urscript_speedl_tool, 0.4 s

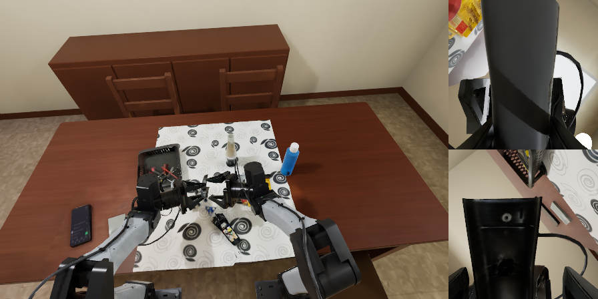R -68 700 379, -92 30 24, 9 78 -61, 68. L -95 680 360, 90 21 38, -8 -78 62, 39. Camera 876, -2 78 62, 100 3 0

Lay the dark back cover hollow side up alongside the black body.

speedl(in_tool([0.000, 0.001, 0.035, -0.01, -0.03, 0.02]), a=5) # right
rq_move(78) # right
speedl(in_tool([0.001, 0.000, 0.001, 0.00, 0.00, 0.00]), a=5) # left
rq_move(166) # left
